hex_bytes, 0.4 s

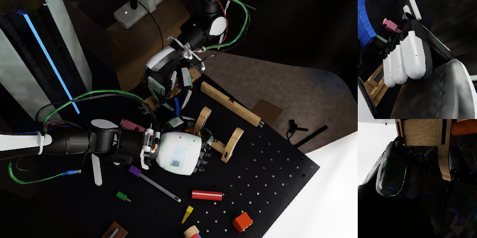R 47 835 348, 57 19 80, -81 -2 59, 15, tips 39 92 68, 39 52 73, 24 75 5, 40 72 -8, 55 70 -20. L -6 868 419, 22 65 -73, -96 0 -29, 5, tips 18 -88 78, 18 -55 78, 14 -73 18, 31 -73 7, 48 -74 -3. Camera 913, 0 91 41, 100 0 0

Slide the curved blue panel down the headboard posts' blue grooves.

7027D16036408F7939FFF8008008008008008008008008008008008008008008009BD7E17A4884918950FFF800800800800800800800800800800800800800800800
